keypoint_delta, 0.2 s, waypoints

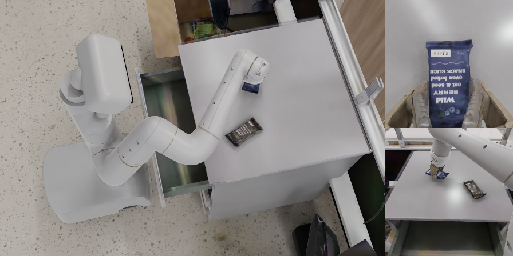R 241 1721 810, 16 95 27, 94 -6 -33, 53. Camera 1769, 0 94 33, 100 0 0

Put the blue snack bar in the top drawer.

R497491499511500498495500504
